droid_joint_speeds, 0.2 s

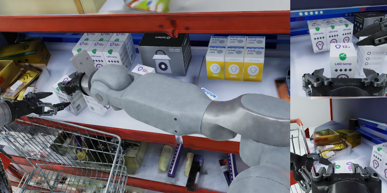R joints 11 81 -52 78 72 -22 8, 599 301 156, 48 79 -38, 85 -52 -1, 41. L joints 33 -13 13 -95 -71 12 12, 594 345 81, 78 -40 -48, -46 -89 1, 99. Camera -4 -195 704, 67 27 -69, 20 -96 -19

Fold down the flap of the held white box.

[0.13, -0.12, -0.15, 0.16, 0.18, 0.07, 0.10, 0.35, 0.10, 0.23, -0.01, -0.12, -0.14, -0.12, 0.02, 0.00]
